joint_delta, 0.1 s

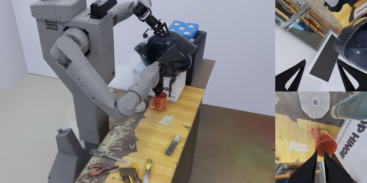R joints -54 -15 85 101 38 16 81, 392 189 133, 2 18 -98, -18 97 17, 19. L joints 77 77 -55 -149 -30 18 86, 415 223 535, 78 1 -62, -40 78 -49, 89. Camera 855 -1446 1308, -29 77 -56, 94 35 0

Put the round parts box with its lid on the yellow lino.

R519480480514474431525499 L500500500500500500500499
